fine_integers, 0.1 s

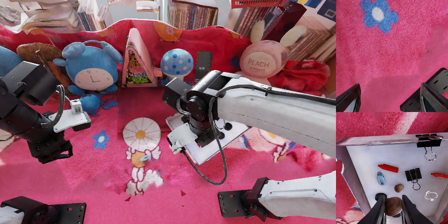R 206 -158 96, 8 -19 -98, 89 46 -2, 21. L 182 247 134, -2 0 -100, -82 -57 1, 69. Camera 35 -26 547, 50 -7 -86, -7 -100 4
20553,-15785,9556,15315,25348,-1842,2059,18153,24655,13396,27799,-14519,-260,6930

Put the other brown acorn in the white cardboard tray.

22438,-18266,10084,14975,26356,-1194,0,18176,24633,13398,27800,-14507,-251,6986
